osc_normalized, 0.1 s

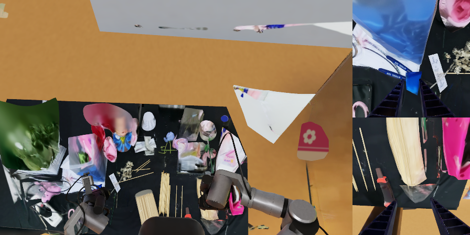R 279 -186 132, 0 0 -100, 0 -100 0, 59. L 360 337 71, 61 20 -77, 35 -93 4, 30. Camera 47 -34 1371, 48 1 -88, 4 -100 1

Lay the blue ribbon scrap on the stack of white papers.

[0.000, 0.000, 0.000, 0.000, 0.000, 0.000, -0.17, 0.001, 0.130, -0.015, -0.002, -0.026, 0.066, 0.52]
